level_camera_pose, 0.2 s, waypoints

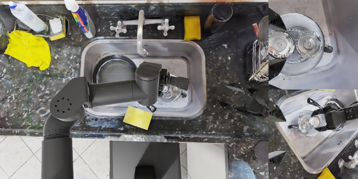R 310 736 78, -54 76 36, 54 -1 84, 67. L 86 911 127, 20 98 -6, -24 -1 -97, 65. Camera 1017, -6 99 13, 100 6 0
R577684269446576536554499584067 L521728282520598494476499403065

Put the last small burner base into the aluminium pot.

R577684269446576536554499584068 L521728282520598494476499403030
